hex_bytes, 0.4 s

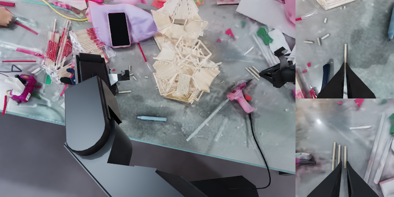R 510 684 451, -38 77 51, 80 0 59, 12. L -85 684 352, 42 90 12, 15 7 -99, 3. Camera 699, 5 90 43, 100 -5 0

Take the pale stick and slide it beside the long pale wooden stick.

9415E84E28E683B6B6A5785F83F4EA86483E828FFF
